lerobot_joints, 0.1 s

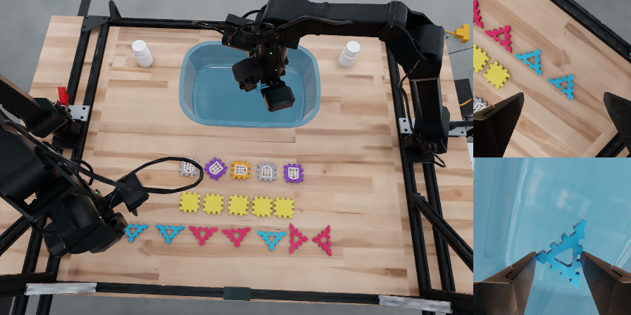R joints -15 127 109 -75 1 -34, 110 -60 93, 0 -1 -100, 95 32 0, 41. L joints -45 90 73 -59 3 5, -247 247 148, -19 -16 -97, -61 79 -1, 79. Camera -308 5 778, 32 1 -95, 4 -100 1
{"right_j1.pos": -14.6, "right_j2.pos": 126.6, "right_j3.pos": 109.4, "right_j4.pos": -75.1, "right_j5.pos": 0.7, "right_j6.pos": -33.5, "right_grip.pos": 52, "left_j1.pos": -45.1, "left_j2.pos": 89.8, "left_j3.pos": 73.4, "left_j4.pos": -59.5, "left_j5.pos": 3.4, "left_j6.pos": 4.9, "left_grip.pos": 99}

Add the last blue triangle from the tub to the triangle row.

{"right_j1.pos": -14.3, "right_j2.pos": 126.3, "right_j3.pos": 109.2, "right_j4.pos": -74.9, "right_j5.pos": 0.9, "right_j6.pos": -33.6, "right_grip.pos": 42, "left_j1.pos": -45.1, "left_j2.pos": 89.8, "left_j3.pos": 73.4, "left_j4.pos": -59.5, "left_j5.pos": 3.4, "left_j6.pos": 4.9, "left_grip.pos": 100}
